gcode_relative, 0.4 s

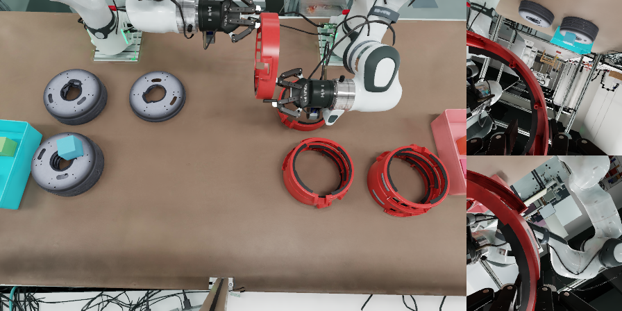R 292 101 475, 1 100 -1, -82 1 57, 18. L 463 117 382, -1 -100 1, 94 -1 -35, 42. Camera 881 24 1056, -33 0 -95, -1 100 0

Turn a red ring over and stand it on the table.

T1 G91 G1 X0.0 Y0.0 Z0.0 A0.0 B0.0 C0.0 S0.0
T2 G91 G1 X-0.2 Y0.9 Z0.2 A0.0 B0.0 C0.0 S41.7
